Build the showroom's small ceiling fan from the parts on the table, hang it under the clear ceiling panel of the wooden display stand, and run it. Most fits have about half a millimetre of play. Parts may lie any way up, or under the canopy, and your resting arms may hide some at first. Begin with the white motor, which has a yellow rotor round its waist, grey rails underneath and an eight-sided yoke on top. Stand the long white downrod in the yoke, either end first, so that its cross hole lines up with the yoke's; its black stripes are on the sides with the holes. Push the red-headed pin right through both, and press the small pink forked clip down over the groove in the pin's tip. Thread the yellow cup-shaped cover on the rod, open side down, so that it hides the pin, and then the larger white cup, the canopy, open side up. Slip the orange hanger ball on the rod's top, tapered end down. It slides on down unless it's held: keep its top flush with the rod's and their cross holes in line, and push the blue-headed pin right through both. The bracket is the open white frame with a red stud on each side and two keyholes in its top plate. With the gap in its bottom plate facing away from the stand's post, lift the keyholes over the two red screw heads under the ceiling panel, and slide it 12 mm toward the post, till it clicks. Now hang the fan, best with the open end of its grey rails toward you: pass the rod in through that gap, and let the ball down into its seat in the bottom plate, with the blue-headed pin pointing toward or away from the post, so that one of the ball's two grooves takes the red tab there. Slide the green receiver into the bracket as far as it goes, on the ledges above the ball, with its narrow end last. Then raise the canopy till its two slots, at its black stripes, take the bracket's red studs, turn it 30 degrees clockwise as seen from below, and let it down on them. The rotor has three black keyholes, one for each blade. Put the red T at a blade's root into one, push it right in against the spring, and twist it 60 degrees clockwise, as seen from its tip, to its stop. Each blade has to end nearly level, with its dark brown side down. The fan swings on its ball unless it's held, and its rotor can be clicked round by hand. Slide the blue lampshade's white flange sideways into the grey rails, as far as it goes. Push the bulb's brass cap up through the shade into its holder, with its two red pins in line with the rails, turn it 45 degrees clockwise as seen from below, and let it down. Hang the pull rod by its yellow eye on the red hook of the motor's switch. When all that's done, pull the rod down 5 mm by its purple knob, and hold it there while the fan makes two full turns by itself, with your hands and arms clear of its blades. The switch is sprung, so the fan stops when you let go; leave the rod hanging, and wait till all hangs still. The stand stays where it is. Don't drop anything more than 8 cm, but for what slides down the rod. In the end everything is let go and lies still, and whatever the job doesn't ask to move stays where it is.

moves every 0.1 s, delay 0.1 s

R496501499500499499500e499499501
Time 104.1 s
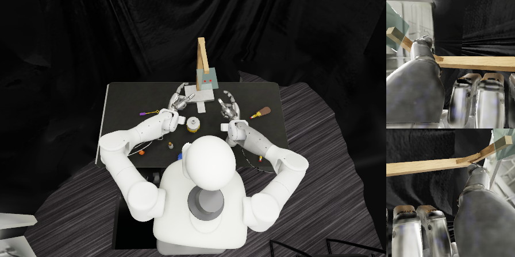C570 R541761393420473554467446423094e615736293 L499754397589480541470542586095e418722307

R484504495501495495500e497498504
R470507490502490489500e495495508
R459512485502485484500e493492512
R454517481503483480500e491489515
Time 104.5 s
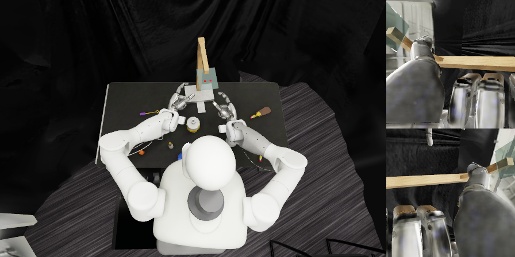C570 R531764389412482543470452418094e613734295 L499754397589480541470542586095e418722307

R453523477504482476500e489487516
R457528474505481473500e488485517
R466532474507481471500e488483517
R475534476509482470500e487481516
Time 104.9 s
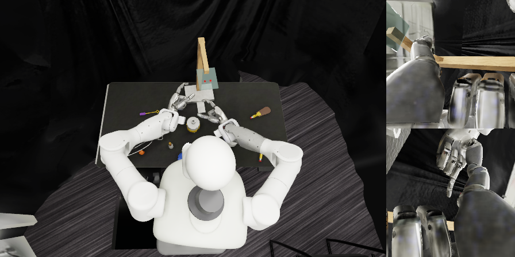C570 R513774378403516516479469407094e608728302 L499754397589480541470542586095e418722307

R485534479509484470500e487481515
R495531485509486472500e489481512
R502526490510488475500e490483510
R506521494509491479500e491485508
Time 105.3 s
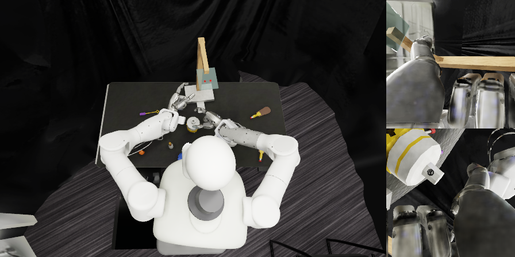C570 R508788370417556500494491401094e603720308 L499754397589480541470542586095e418722307

R506515497506494485500e493489506
R504508499504496491500e496494503
R502503500501498497500e499498501
hold
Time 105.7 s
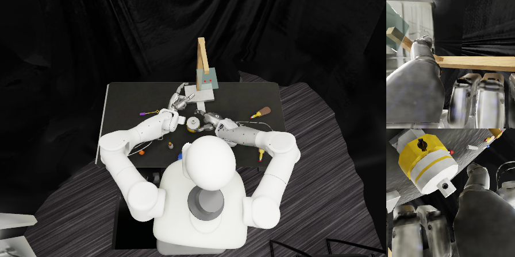C570 R511793369430571499501500400094e600716310 L499754397589480541470542586095e418722307

hold
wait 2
R497506500
R494511501
R494512501501499500500
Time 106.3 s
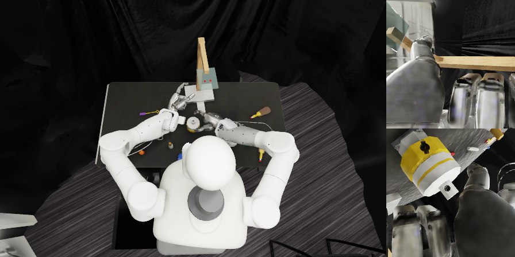C570 R510795369430571499502500400094e599717310 L499754397589480541470542586095e418722307

R496507500
R496507500
R495509501
R496506500
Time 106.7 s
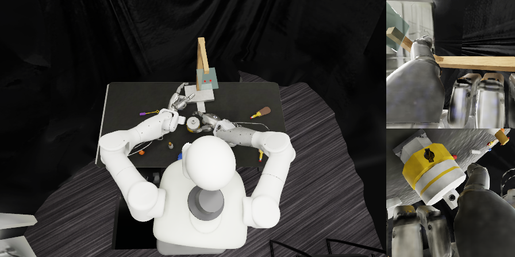C570 R508799370430571499503501400094e597720311 L499754397589480541470542586095e418722307

R498502500500500500495
R499502500500500500495
R499502500500500500490
R499502500500500501492
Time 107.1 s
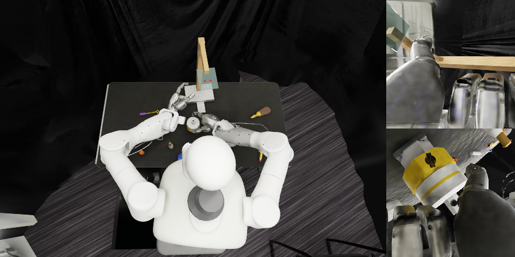C570 R507801369430571499503501400087e596721311 L499754397589480541470542586095e418722307

R499501500500500501460
R500500500500500500460
R500500500500501500460
R500500500500501500460
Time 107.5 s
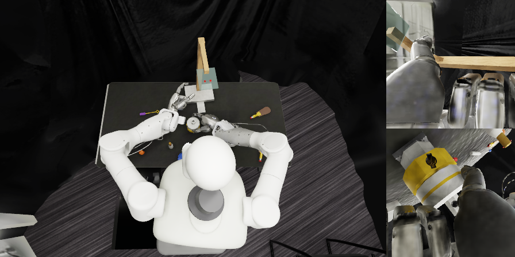C570 R507801369430571499503501400077e595722311 L499754397589480541470542586095e418722307

R500500501501500500460
R500494501
R500488500
R500486501
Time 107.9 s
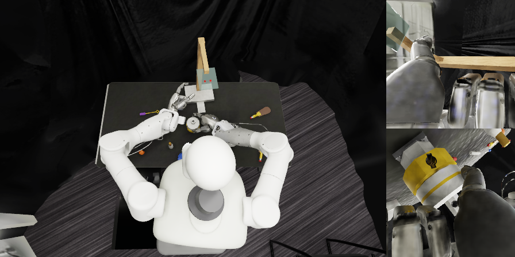C570 R507800369430571499503501400077e596721311 L499754397589480541470542586095e418722307

R500486501
R501486501
R501487500
R500493500
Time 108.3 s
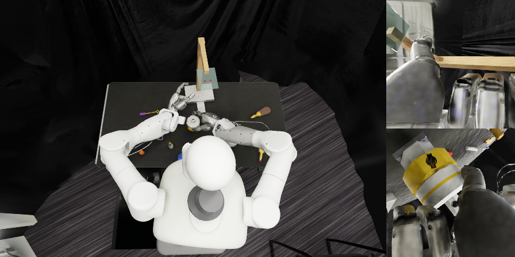C570 R507794369430571499503501400077e598717311 L499754397589480541470542586095e418722307

R500498501
hold
hold
R498500499500498500490e499500500
R494502495501492500490e497503501
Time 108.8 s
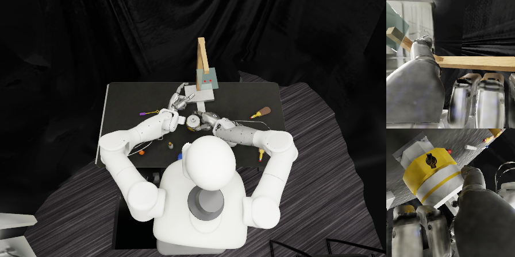C570 R507793369430571498503501400077e598717311 L499754397589480541470542586095e418722307

R491506489502485500490e495506502
R490509484501480500490e493508502
R492511480500478500490e492510502
R495511478499478500490e492510502
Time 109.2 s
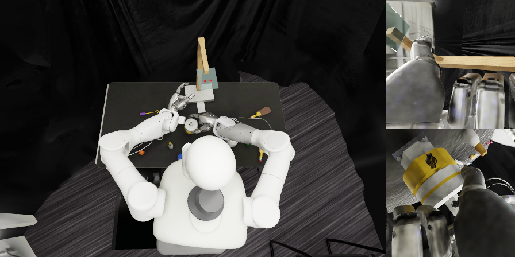C570 R503796364432571482528503404077e596719312 L499754397589480541470542586095e418722307

R498510478498480499490e492509502
R501508482498485500490e494507501
R501505489499491500490e496504501
R500502495500497500490e499501500
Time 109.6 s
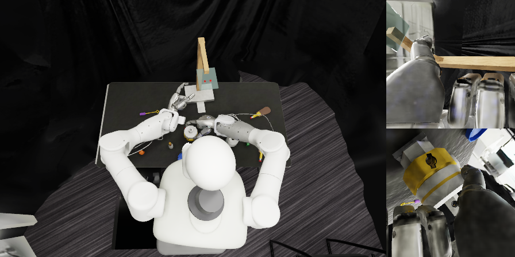C570 R503800356440571464552500414077e593723312 L499754397589480541470542586095e418722307

hold
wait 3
R500501500
R500502500
R500502500
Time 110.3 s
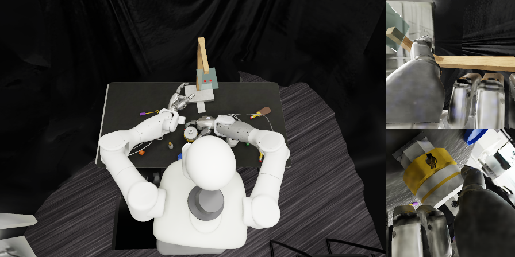C570 R503800355440571463553500415077e592723312 L499754397589480541470542586095e418722307

R500502500
R500502500500500500520
R500501500500500500520
R499500500500500500517
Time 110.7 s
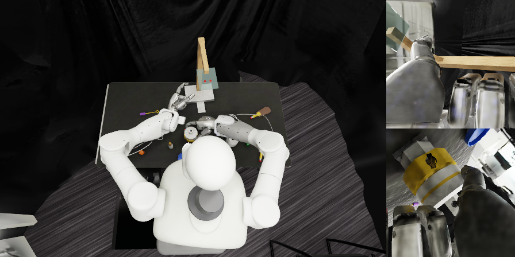C570 R503801355440571463553500415083e592723312 L499754397589480541470542586095e418722307

hold
hold
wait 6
R507494504e504495499
R520481510e512487497
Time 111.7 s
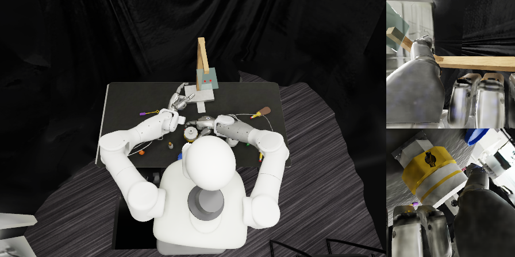C570 R503800356440571463553500415091e593723312 L499754397589480541470542586095e418722307

R522477511e514485496
R511489505e507493498
R502498500
hold
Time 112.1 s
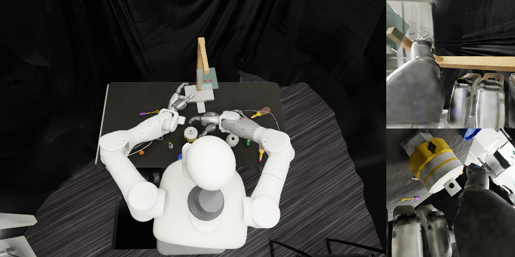C570 R509794359440571463553501415091e596719311 L499754397589480541470542586095e417722307

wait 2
L499501499e499500500
L497504498501501503500e497498499
L494508496502503508500e495496497
L491512493502504511500e492495496
L487516491503505513500e490493494
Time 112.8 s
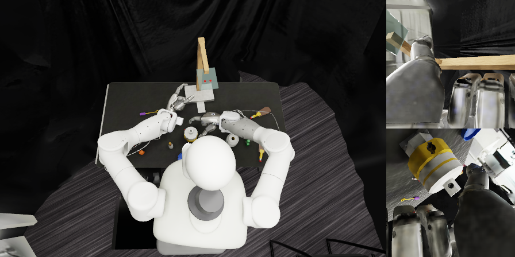C570 R509794359440571463553501415091e596719311 L498757396592487538469538587095e416721306

L484520489503506516500e489492493
L479525487502506519500e487491491
L474529485502506521500e486490490
L469532483503506522500e485489489
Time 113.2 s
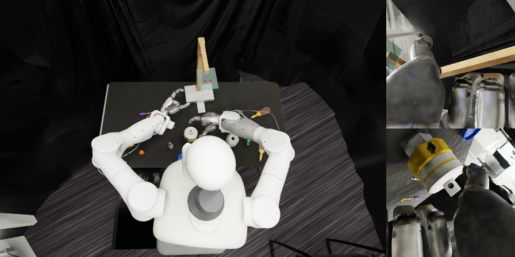C570 R509794359440571463553501415091e596719311 L490767390595511529469527591095e411717302

L464534482502506524500e485489487
L458536480501506525500e484488486
L454536479501506525500e485488485
L450536478500506526500e485489484
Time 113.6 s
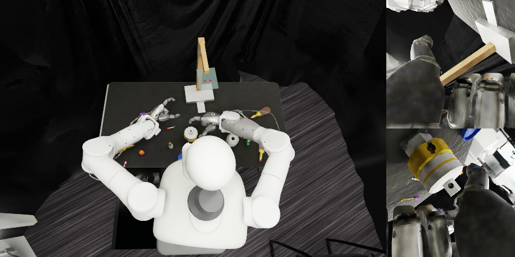C570 R509794359440571463553500415091e596719311 L474782381587546520471513595095e404712296

L447534477500505525500e486489483
L445531476500504524500e487489483
L445529475500504524500e488490482
L446525476499504522500e489491482
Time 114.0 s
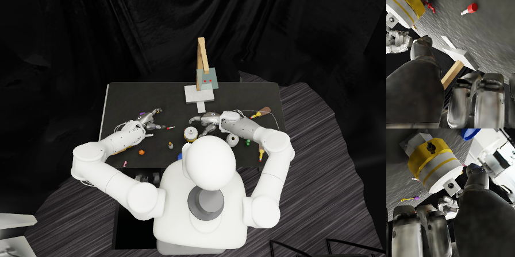C570 R509794359440571463553500415091e596719311 L451797369564576513476504597095e399708289

L449521476499503520500e490492483
L453518478499503519500e492493485
L458514480499503516500e493494486
L464511482500502513500e494495488
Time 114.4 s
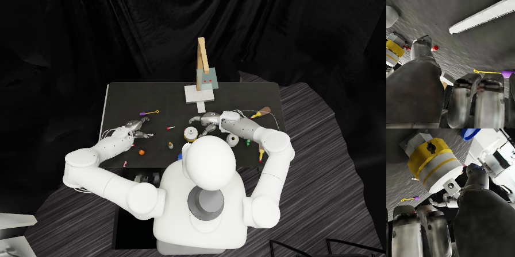C570 R509794359440571463553500415091e596719311 L430806358539592508481499598095e395704282

L471508485500501511500e496496490
L480505490500501508500e497497493
L489503495500501504500e498499496
L496501498e499500499
